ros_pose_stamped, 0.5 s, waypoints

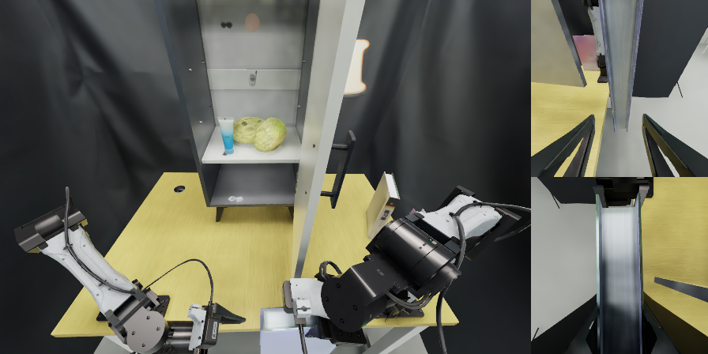R -118 -93 269, -2 48 -88, 100 5 1, 36. L -119 50 178, 4 -98 -20, -100 -4 -1, 63. Camera -250 -5 723, 79 -1 -61, -1 -100 0
right_pose: {position: {x: -0.1182, y: -0.0927, z: 0.2685}, orientation: {x: -0.668, y: -0.701, z: -0.175, w: 0.178}}
right_gripper: {position: 0.0363}
left_pose: {position: {x: -0.1191, y: 0.0497, z: 0.1776}, orientation: {x: 0.556, y: -0.541, z: 0.457, w: 0.436}}
left_gripper: {position: 0.0634}

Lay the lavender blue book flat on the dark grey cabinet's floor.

right_pose: {position: {x: -0.1184, y: -0.0922, z: 0.2689}, orientation: {x: -0.665, y: -0.703, z: -0.176, w: 0.179}}
right_gripper: {position: 0.0000}
left_pose: {position: {x: -0.1227, y: 0.0024, z: 0.1793}, orientation: {x: 0.563, y: -0.543, z: 0.450, w: 0.430}}
left_gripper: {position: 0.0636}
